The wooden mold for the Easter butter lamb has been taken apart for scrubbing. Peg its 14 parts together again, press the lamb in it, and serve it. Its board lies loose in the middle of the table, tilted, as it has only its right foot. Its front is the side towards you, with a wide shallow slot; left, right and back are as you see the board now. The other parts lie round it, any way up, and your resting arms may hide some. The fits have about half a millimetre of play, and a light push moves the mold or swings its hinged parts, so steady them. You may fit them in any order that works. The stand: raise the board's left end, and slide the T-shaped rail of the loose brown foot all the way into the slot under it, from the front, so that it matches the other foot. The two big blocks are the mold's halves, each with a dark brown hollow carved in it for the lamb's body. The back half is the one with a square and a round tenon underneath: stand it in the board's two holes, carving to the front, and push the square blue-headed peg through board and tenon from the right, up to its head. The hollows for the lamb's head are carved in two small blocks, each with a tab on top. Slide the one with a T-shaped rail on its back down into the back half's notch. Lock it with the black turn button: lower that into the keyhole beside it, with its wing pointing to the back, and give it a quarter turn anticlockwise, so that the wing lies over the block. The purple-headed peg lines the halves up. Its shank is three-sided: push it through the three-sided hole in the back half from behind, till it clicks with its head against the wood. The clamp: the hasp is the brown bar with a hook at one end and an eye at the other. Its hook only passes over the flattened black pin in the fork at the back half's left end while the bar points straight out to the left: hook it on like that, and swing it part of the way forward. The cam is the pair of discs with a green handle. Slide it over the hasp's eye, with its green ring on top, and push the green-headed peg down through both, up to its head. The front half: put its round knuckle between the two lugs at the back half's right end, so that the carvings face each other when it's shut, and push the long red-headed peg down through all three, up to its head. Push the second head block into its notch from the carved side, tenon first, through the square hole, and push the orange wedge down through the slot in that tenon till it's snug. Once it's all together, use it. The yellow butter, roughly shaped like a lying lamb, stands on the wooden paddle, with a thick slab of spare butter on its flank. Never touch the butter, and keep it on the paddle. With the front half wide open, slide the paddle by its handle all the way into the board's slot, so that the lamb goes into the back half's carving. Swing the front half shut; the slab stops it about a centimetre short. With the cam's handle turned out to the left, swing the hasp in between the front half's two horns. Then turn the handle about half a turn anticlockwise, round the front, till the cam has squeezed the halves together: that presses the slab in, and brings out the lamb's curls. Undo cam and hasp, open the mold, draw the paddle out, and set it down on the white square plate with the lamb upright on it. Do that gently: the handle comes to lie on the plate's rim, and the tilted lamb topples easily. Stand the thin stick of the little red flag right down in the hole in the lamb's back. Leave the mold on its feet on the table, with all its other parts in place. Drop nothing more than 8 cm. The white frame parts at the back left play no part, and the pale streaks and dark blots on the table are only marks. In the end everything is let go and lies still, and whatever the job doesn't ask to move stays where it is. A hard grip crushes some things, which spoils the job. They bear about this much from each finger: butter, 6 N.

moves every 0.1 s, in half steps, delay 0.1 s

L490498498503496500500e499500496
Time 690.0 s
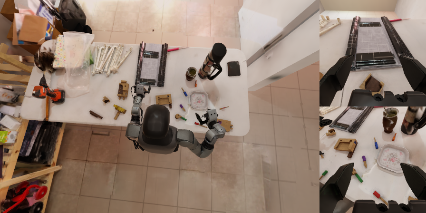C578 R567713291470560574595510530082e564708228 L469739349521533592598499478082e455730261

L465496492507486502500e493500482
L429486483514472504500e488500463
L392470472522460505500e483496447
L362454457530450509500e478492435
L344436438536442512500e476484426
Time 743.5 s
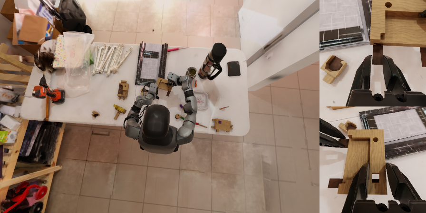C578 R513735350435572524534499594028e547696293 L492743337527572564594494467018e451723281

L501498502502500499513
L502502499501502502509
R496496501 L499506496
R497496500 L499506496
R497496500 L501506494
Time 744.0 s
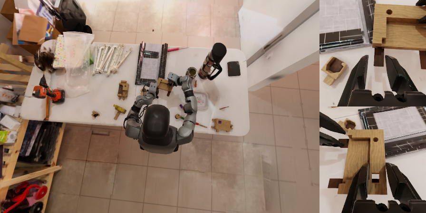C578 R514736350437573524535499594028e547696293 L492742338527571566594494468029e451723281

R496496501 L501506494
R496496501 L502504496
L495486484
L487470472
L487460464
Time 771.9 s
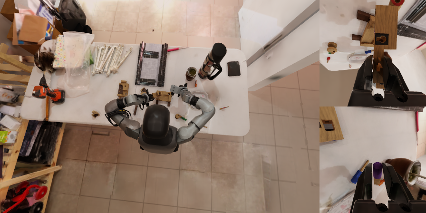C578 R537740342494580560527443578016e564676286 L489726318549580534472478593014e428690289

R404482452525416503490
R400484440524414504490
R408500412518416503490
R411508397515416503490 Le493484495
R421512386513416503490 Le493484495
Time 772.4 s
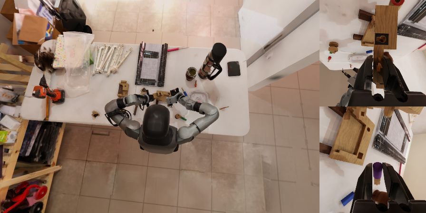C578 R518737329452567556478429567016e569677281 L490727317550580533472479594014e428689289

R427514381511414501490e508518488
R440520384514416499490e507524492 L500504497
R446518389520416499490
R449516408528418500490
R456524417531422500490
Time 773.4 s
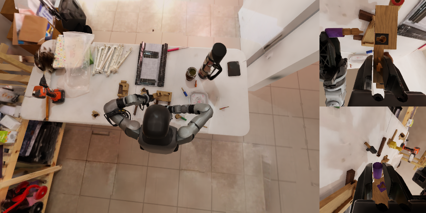C578 R492744296417555504446419478016e564685286 L490727317550580532472480594014e428688289

R483494504512492508490e499516498
R494494502
R494494499
R495494497
R496496498
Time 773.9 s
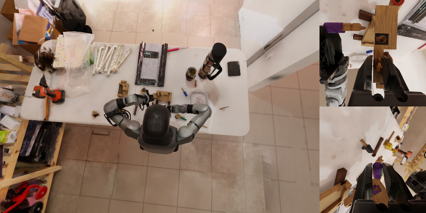C578 R489743297414552504450419469016e563687286 L490727317550580532472480594014e428688289

R496496498
R496498498
hold
hold
hold
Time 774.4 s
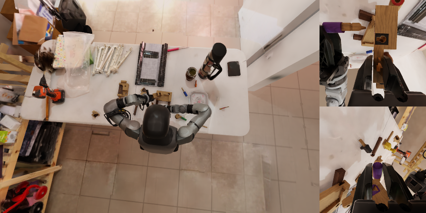C578 R489743297414551504451419469016e563688286 L490727317550580532472480594014e428688289

hold
R500498510500504500490
R499496521500508497490
R499498518500508497490
R500498513500506497490
R499498508
R499498506
R499498506
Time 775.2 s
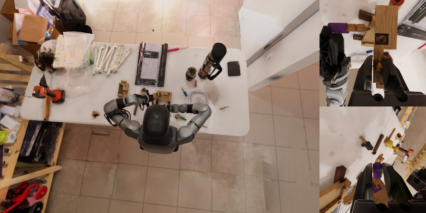C578 R489743298415552506449419470016e563688286 L490727317550580532472480594014e428688289

R499498506
R501498504
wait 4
R500500503
R499500506
R499500506
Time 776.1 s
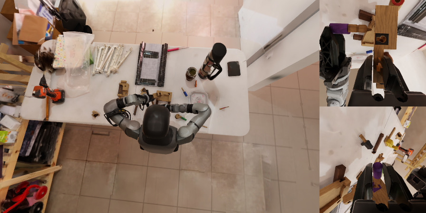C578 R489743299415552507449420470016e563687286 L490727317550580532472480594014e428688289

R498500504
R497498503
R495498504
R494500505
R495500507
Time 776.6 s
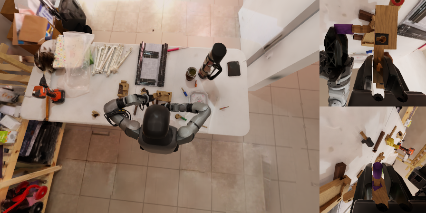C578 R488742301415552507448420470016e562687287 L490727317550580532472480594014e428688289

R495500507
R497500505
R497498505
R497498505 Le497490497
R495496507 Le497488497
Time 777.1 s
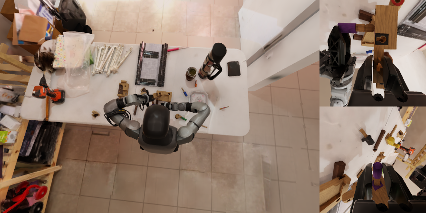C578 R488743302415552507448420470016e561687288 L490727317550580532472480594014e428688289

R495498507
R497498505
R497498505
R498498507
R496498508
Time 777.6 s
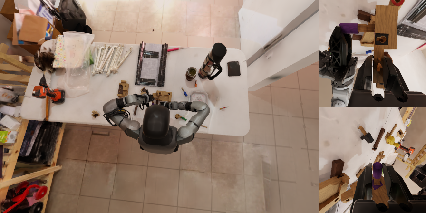C578 R487742304415552507448420470016e560687288 L489727318550580533472479594014e427686289

R498498510
R496498508
R498498507
R498498507
R498498507
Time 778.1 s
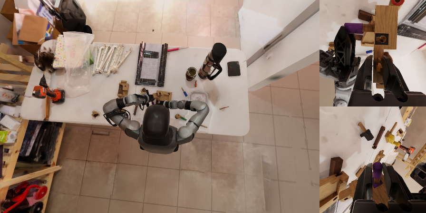C578 R487742305415552507449420470016e560687289 L490727317550580533472479594014e427686289

R498498510
R496498508
R498498510
R498498510
R498498510
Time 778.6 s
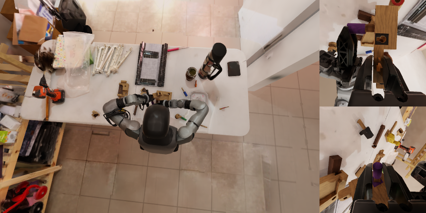C578 R486741306415552507449419470016e559686290 L489727317550580533472479594014e427686289

R498498510
R498498510
R497498513
R497496515 Le497490497
R497496515 Le497490497
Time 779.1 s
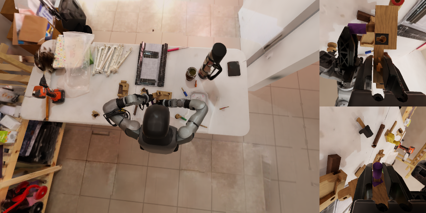C578 R486741307415552506449419470016e558686290 L489727318549580534471479593014e427686289

R499498514 L503500497
R499500511 L503502495
R499498511 L503500495
R497496513 L502500493
R497496513 L502500493
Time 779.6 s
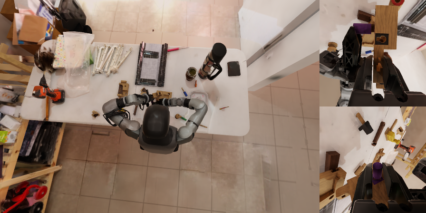C578 R485741309415552506449419470016e557686291 L489727318550580533471479593014e427685289

R496498511 L502500493
R496498511 L501500494
R497498513 L504502492
R498496517 L504502489
R498496517 L504500489
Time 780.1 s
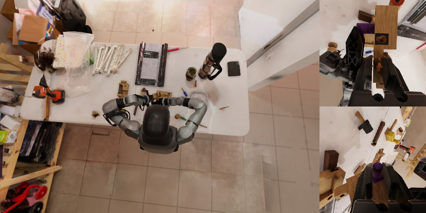C578 R485741309415552504449419470016e556686292 L489727317549580534470478593014e427685289

R498494520 L507500487
R498494523503506500490 L509502485
R497494525504506502490 L507502484
R497494525504506502490 L510502484497506497490
R499492524504506502490 L510500484495506497490
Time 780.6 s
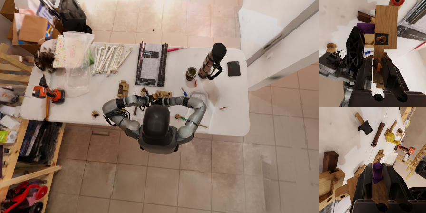C578 R484741309415552502449419471016e556686292 L489727317548580536469476592014e427685288

R502492522506508501490 L510500487495506497490
R502492519506508501490 L508498491495506497490
R502494519507508502490 L508498494495506497490
R501494517507506502490 L506498498497504497490
R501494514507506502490 L504498499
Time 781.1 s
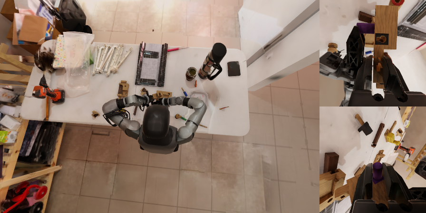C578 R485741309415552502449419472016e556686292 L489727316548580535470477593014e427685288

R503496510506504501490 L503498500
R502496509506504501490 L501498502
R502498506506504501490 L501498504
R503498503506504501490 L498498507
R502498506 L498498507
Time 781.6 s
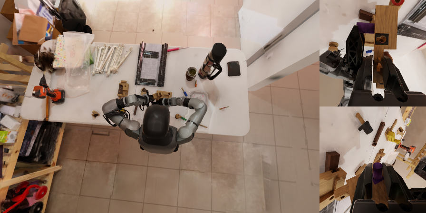C578 R485741309415552505449419472016e557686291 L490727317550580533472479594014e427685288

R499498506 L497498505
R499498506 L495500504
R499498506 L497500503
R499498506 L497500503
R499498506 L497500503
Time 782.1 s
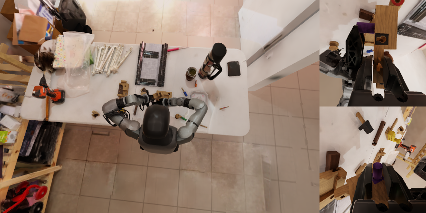C578 R485741309415552506448419472016e557686291 L490727317551580533472480594014e427685288

R499498506 L497500503
R500498503
R500500503
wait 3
R500500500498500501514
R500500500498500501513
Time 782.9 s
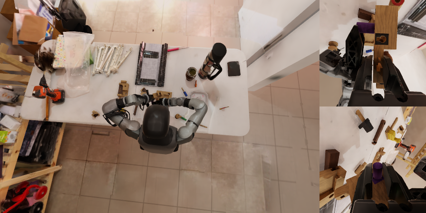C578 R485741310415552507449419471018e557686291 L490727317551580533472479594014e427685288

R500500497499498498509
R500504490
R501502492
R499502496
R500502497
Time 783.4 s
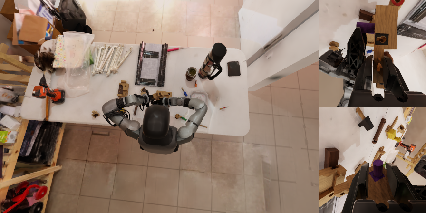C578 R485741310415552508449419471028e557686291 L490727317551580532472480594014e427685288

hold
R520490499
R539478497
R545470492
R540472489
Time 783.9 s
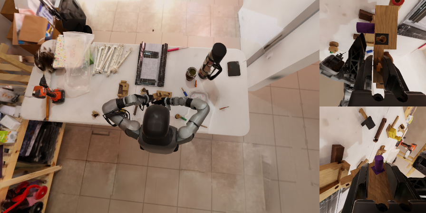C578 R489739311415553508447420471028e559684290 L490727317550580533472480594014e427685288

R522484490
R507494492
R498500494
hold
hold
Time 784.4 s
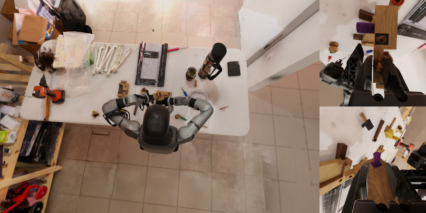C578 R494735310415552507448420471028e563680287 L490727317550580533472480594014e427685288

R534500501507500497540 L505494529502482493490
R568500504515498490540 L513488557503464487490
R592494508533494486539 L519476577501442479490
R595492506544486485520 L521468586500432474490
R589494518556482493508 L521464573490428469490
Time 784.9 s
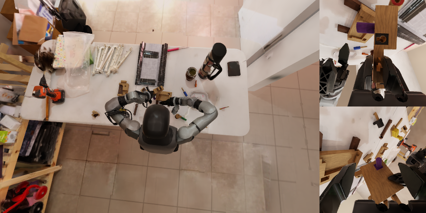C578 R506734311418556514444427461077e568677282 L492725327547575546449480584014e431687292

R578500527563480498500 L523462564484428467490
R590512538562484491500 L526466541471432467490
R606516545560488482500 L529470526465434466490
R599516546550494475500 L526482507457440466490
R588514545540500473500 L527486499452442467490
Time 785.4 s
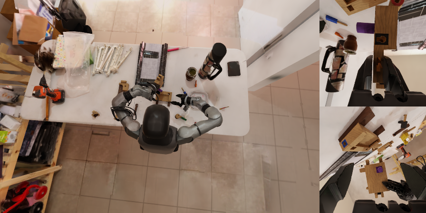C578 R526735319419552528447456428081e574677274 L497718338536574556412507547014e439690298

R555508527523502481500 L525490493448446468490
R530506512510504490500 L522492490448448468490
R514504501 L518496488446448469490
R511504501 L518500488446448472490
R508504501 L517506486445448473490
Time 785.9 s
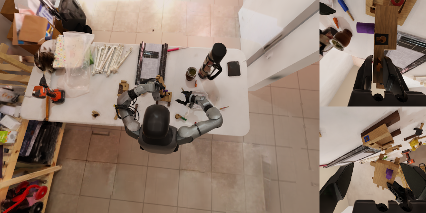C578 R534736323424555535443471423081e574677273 L501718336532586539407536498014e445692301

R508504501 L513508487446446474490e511490507
R507504499 L511510488446444474490e507486505
R506502501 L510516490446446477490
R503502500 L512522490444446478490
L511520494448444480490
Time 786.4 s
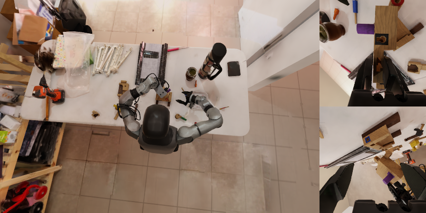C578 R534737323425556535442471424081e574677273 L503722334536592516426538445014e448692302

L507516499449442482490e509496505
L504516502451440481490e505492503
L501524504452440485490
L501528502452442485490
L503522503462452487490
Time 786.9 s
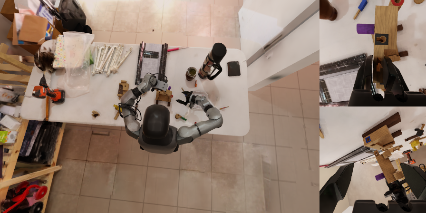C578 R535737323425556536442471424081e574677273 L503728334544590498464515408014e450694303

L502512506471460490490
L505502506487478493490
L507496502496490495490
L508492501e497490503
L510490500e497490503
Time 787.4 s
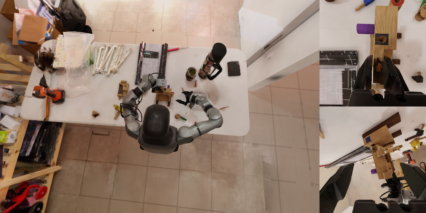C578 R535737323425556536442471424081e574677273 L502731334549587494487500401014e452696303

L509492498
L509494498
L506494501
L504494502
L503496500
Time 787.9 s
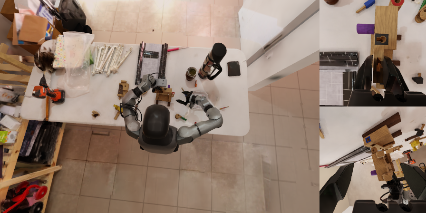C578 R535737323425556536442471424081e574677273 L503731334549587494487501401014e451695303

hold
hold
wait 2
L496506501
L493512501500500503490
L494510499
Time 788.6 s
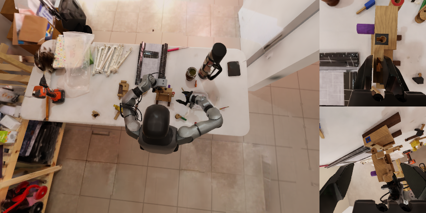C578 R535737323425556536442471424081e574677273 L503730334550587495486502401014e451695303

L496508498
L496506498
L496506498
L497506500
L497506500
L497504500
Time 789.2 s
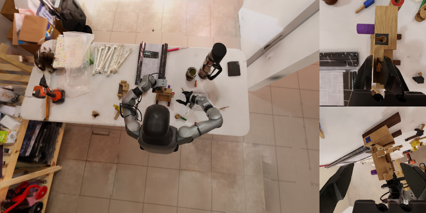C578 R535737323425556536442471424081e574677273 L503731334549587494486501401014e451695303

hold
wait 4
L498502501
L498504501
L500506503
L501506502
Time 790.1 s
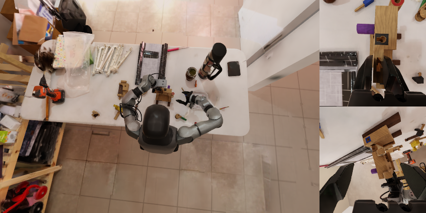C578 R535737323425556536442471424081e574677273 L503732334549587494486501401014e451695303

L500506500
L502506499
L503508500
L504510499
L506512501
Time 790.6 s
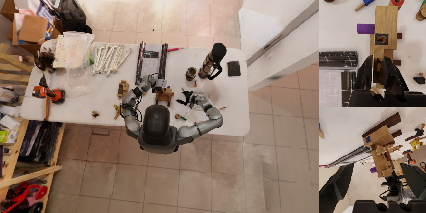C578 R535737323425556536442471424081e574677273 L502733334549587494486501401014e451696302

L503514500e501496502
L503516500e500498500
L500514500
L501514502
L501516502
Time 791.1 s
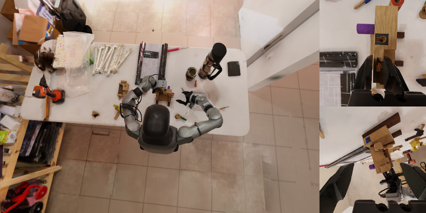C578 R535737323425556536442471424081e574677273 L503736334549587494486501401014e451696302

L501516502
L500516500
L502516499
L502518499
L500500500
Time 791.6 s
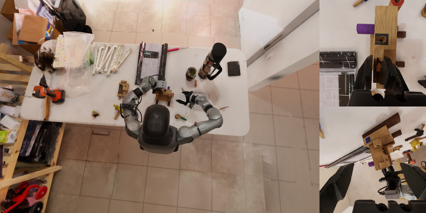C578 R535737323425556536442471424081e574677273 L503738334549587494486501401014e451697302

L500500500
hold
hold
L498502501500500500514
L498502501500500500513
L500502500500500500510
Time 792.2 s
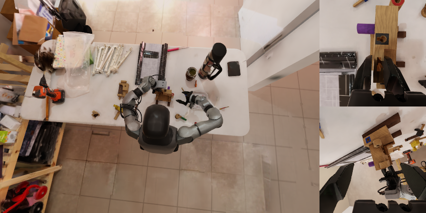C578 R535737323425556536442471424081e574677273 L503738335549587494486501401016e451697302

hold
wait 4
L490482500
L478462502
L474450503
L474448506
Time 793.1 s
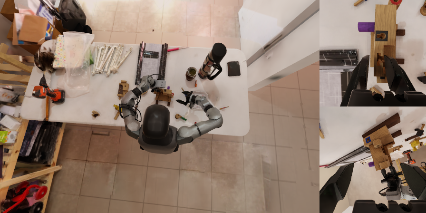C578 R535737323425556536442471424081e574677273 L500736335548588494486502401025e450696302

L490462500
L498478501
L503488500
L503490503
L503490503
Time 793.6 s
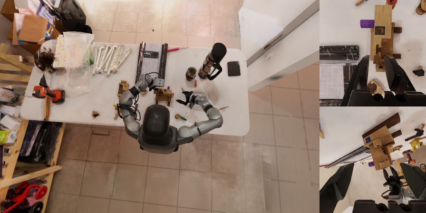C578 R535737323425556536442471424081e574677273 L497731335548588494486501401025e447693302

L503490503
L503492503
L501494502
hold
hold
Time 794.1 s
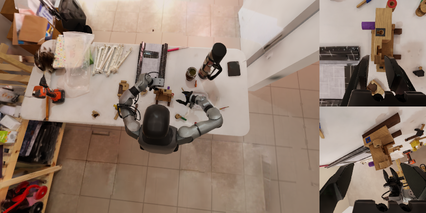C578 R535737323425556536442471424081e574678273 L498730335549587495486502401025e447693302

hold
hold
R502494506494516512460
R503488513490532526460
R507482525485550538469
R508478532484558544488
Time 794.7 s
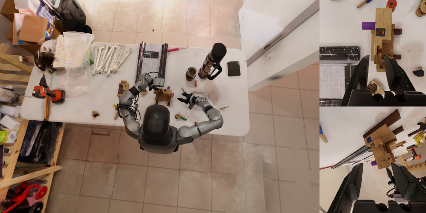C578 R536737324426552542436463432044e575678272 L498730335549587495486502401025e447693302

R518484535482564545500
R522488534481566544500
R529494533478566543500
R532498530477564542500
R537508527474564541500
